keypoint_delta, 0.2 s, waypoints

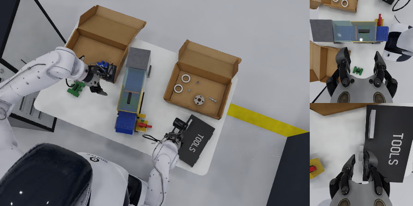R 114 1257 162, 29 82 49, 85 0 -52, 28. L -202 1052 354, 55 83 -10, -17 0 -99, 74. Camera 1321, 1 97 25, 100 -1 0

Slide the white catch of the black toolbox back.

R499490497498500502506499497 L500500500499500496501500505
